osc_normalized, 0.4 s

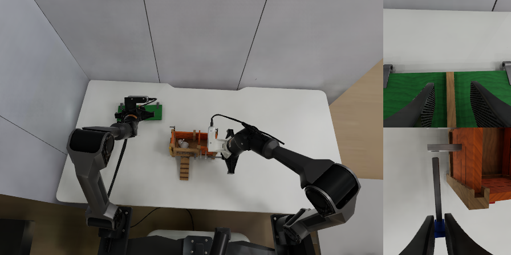R 242 -85 115, 4 18 -98, 100 -1 4, 9. L 468 291 61, 76 5 -64, 7 -100 0, 35. Camera -32 36 968, 42 1 -91, 4 -100 1

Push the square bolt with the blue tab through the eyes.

[0.000, 0.000, 0.000, 0.000, 0.000, 0.000, 1.00, -0.001, 0.000, -0.001, 0.001, 0.000, -0.002, 0.28]
